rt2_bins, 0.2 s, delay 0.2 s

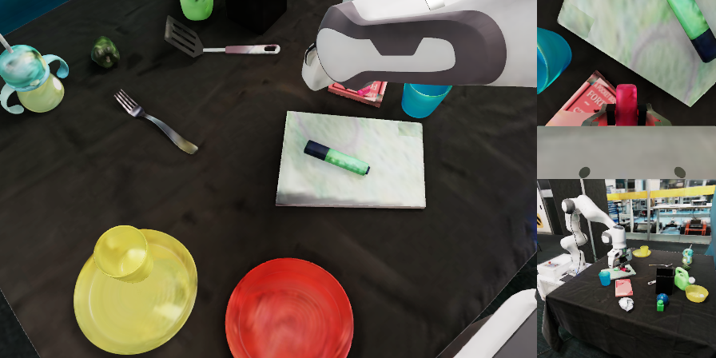R 555 -157 93, 0 -3 -100, 26 97 -3, 23. Camera 271 276 696, 35 -29 -89, -65 -76 -1

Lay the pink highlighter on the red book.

0 130 117 122 128 129 125 255
